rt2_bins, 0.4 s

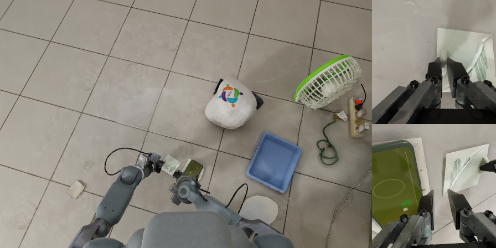R 379 43 43, 49 15 -86, 49 77 41, 20. L 442 132 15, 41 -42 -81, -53 -83 17, 9. Camera 71 -8 1518, 37 1 -93, -3 -100 -2

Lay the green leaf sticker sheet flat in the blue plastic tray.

0 128 128 128 128 128 128 205 128 128 127 128 128 128 255
